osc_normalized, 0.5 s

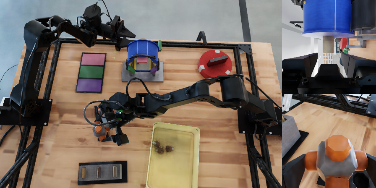R -79 160 75, -37 78 -50, 90 44 2, 76. L 307 54 123, -32 -95 0, -1 0 -100, 49. Camera -232 -10 863, 37 3 -93, 4 -100 -1

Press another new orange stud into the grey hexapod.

[0.000, -0.002, -0.097, 0.000, 0.000, 0.000, 0.11, 0.000, 0.000, 0.000, 0.000, 0.000, 0.000, -0.26]
